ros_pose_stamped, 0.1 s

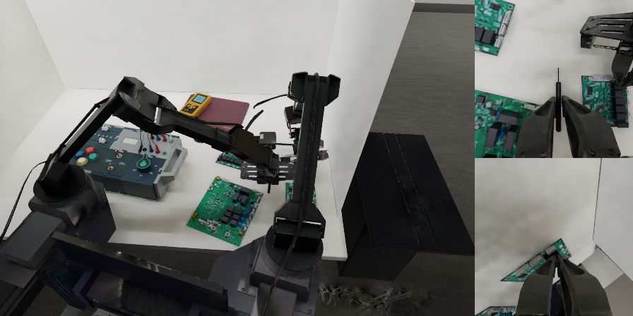R 319 -304 24, -56 -38 -73, -14 -83 54, 0. L 271 -190 50, 43 -4 -90, 15 -98 11, 7. Camera -368 -282 819, 66 20 -72, 29 -96 0
right_pose: {position: {x: 0.3185, y: -0.3039, z: 0.0239}, orientation: {x: 0.919, y: -0.150, z: -0.266, w: 0.250}}
right_gripper: {position: 0.0000}
left_pose: {position: {x: 0.2709, y: -0.1896, z: 0.0498}, orientation: {x: 0.972, y: 0.084, z: 0.217, w: 0.039}}
left_gripper: {position: 0.0070}

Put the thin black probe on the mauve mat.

right_pose: {position: {x: 0.3185, y: -0.3039, z: 0.0280}, orientation: {x: 0.919, y: -0.151, z: -0.264, w: 0.249}}
left_pose: {position: {x: 0.2914, y: -0.1636, z: 0.0633}, orientation: {x: 0.972, y: 0.072, z: 0.220, w: 0.036}}
left_gripper: {position: 0.0000}
